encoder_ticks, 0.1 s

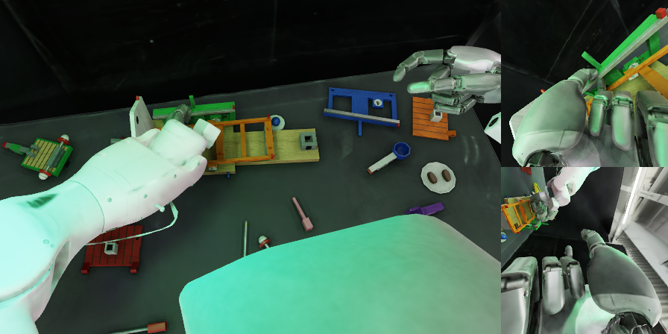R joints 31 -63 71 88 -28 36 -23, 478 -247 312, -7 99 -13, -83 2 56, 37, tips -49 -71 200, -46 -117 200, -25 -78 97, -5 -81 91, 14 -86 82. L joints 86 -22 -27 65 95 -34 22, 632 118 92, 91 -37 -20, -19 6 -98, 6, tips -41 86 190, -42 100 191, -27 76 99, -5 78 94, 13 84 84. Camera 159 60 799, 41 -7 -91, -17 -98 0
2400,1336,2853,3053,1724,2453,1790,37,-49,-71,200,-46,-117,200,-25,-78,97,-5,-81,91,14,-86,82,3021,1796,1737,2791,3133,1664,2296,6,-41,86,190,-42,100,191,-27,76,99,-5,78,94,13,84,84

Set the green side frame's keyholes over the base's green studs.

2400,1336,2853,3053,1724,2453,1790,40,-49,-71,200,-46,-117,200,-25,-78,97,-5,-81,92,14,-86,82,3017,1798,1735,2786,3131,1668,2294,0,-41,86,191,-42,101,191,-27,76,99,-5,78,94,13,84,84
